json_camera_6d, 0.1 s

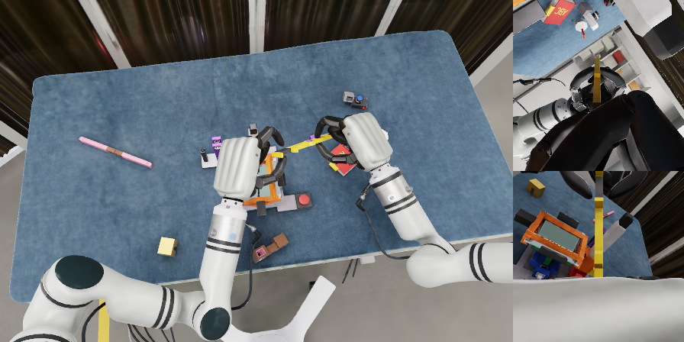R 120 -62 661, -92 6 39, -17 -95 -25, 7, tips -15 100 101, -34 109 130, -30 86 77, -42 86 60, -61 81 54. L 49 -37 602, 90 -24 35, -16 -96 -25, 18, tips 9 94 109, 33 112 139, 31 83 84, 45 84 67, 61 81 58. Camera 760, 0 -36 -93
{"right": {"position": [0.120, -0.062, 0.661], "rotation": [-0.356, 0.295, -0.887, -0.171, -0.953, -0.248], "gripper": 0.007, "thumb": [-0.015, 0.100, 0.101], "index": [-0.034, 0.109, 0.130], "middle": [-0.030, 0.086, 0.077], "ring": [-0.042, 0.086, 0.060], "little": [-0.061, 0.081, 0.054]}, "left": {"position": [0.049, -0.037, 0.602], "rotation": [-0.396, -0.164, 0.903, -0.163, -0.956, -0.245], "gripper": 0.018, "thumb": [0.009, 0.094, 0.109], "index": [0.033, 0.112, 0.139], "middle": [0.031, 0.083, 0.084], "ring": [0.045, 0.084, 0.067], "little": [0.061, 0.081, 0.058]}}

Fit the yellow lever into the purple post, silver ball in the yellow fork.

{"right": {"position": [0.120, -0.062, 0.660], "rotation": [-0.356, 0.295, -0.887, -0.171, -0.954, -0.248], "gripper": 0.000, "thumb": [-0.015, 0.100, 0.101], "index": [-0.034, 0.109, 0.130], "middle": [-0.030, 0.086, 0.077], "ring": [-0.042, 0.086, 0.060], "little": [-0.061, 0.081, 0.054]}, "left": {"position": [0.049, -0.037, 0.602], "rotation": [-0.396, -0.164, 0.904, -0.163, -0.956, -0.245], "gripper": 0.019, "thumb": [0.009, 0.094, 0.109], "index": [0.033, 0.112, 0.139], "middle": [0.031, 0.083, 0.084], "ring": [0.045, 0.084, 0.067], "little": [0.061, 0.081, 0.058]}}
